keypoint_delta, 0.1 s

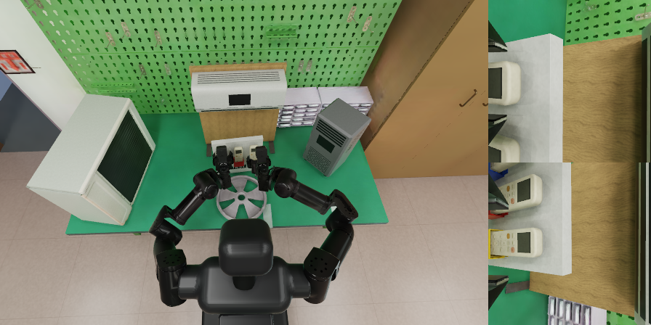R 61 1080 687, -12 49 87, 99 1 13, 69. L -115 1115 730, -11 42 90, 99 0 13, 65. Camera 1394, 0 86 52, 100 0 0

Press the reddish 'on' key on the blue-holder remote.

R500500500495500499504500501 L499502508497499499506500500
